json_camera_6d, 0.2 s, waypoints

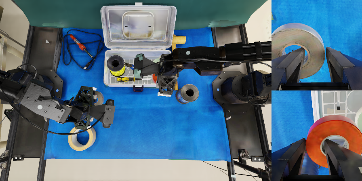R 104 -37 572, -6 23 97, 8 -97 23, 23. L -175 63 570, 8 3 100, -14 99 -2, 24. Camera 680, 0 -21 -98
{"right": {"position": [0.104, -0.037, 0.572], "rotation": [-0.995, -0.091, -0.042, 0.078, -0.970, 0.230], "gripper": 0.023}, "left": {"position": [-0.175, 0.063, 0.570], "rotation": [0.987, 0.139, -0.079, -0.141, 0.990, -0.022], "gripper": 0.024}}

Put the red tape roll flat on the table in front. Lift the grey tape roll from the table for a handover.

{"right": {"position": [0.114, 0.001, 0.570], "rotation": [-0.998, -0.046, -0.034, 0.036, -0.971, 0.238], "gripper": 0.000}, "left": {"position": [-0.162, 0.065, 0.561], "rotation": [0.989, 0.127, -0.071, -0.121, 0.989, 0.080], "gripper": 0.000}}
